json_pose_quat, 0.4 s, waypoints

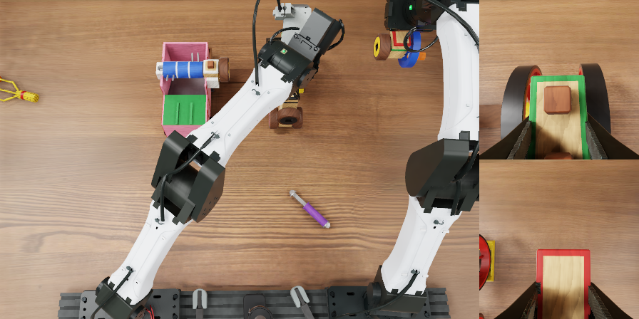R 528 -290 247, 50 -1 -86, -4 -100 -1, 31. L 524 -86 150, 70 -2 -72, -2 -100 1, 31. Camera 20 23 905, 32 0 -95, -2 -100 -1
{"right": {"position": [0.528, -0.290, 0.247], "rotation": [0.001, 0.965, -0.019, 0.262], "gripper": 0.031}, "left": {"position": [0.524, -0.086, 0.150], "rotation": [0.008, 0.927, -0.008, 0.376], "gripper": 0.031}}

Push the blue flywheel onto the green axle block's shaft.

{"right": {"rotation": [0.001, 0.965, -0.019, 0.261], "gripper": 0.000}, "left": {"position": [0.526, -0.087, 0.155], "rotation": [0.011, 0.925, -0.008, 0.380], "gripper": 0.000}}
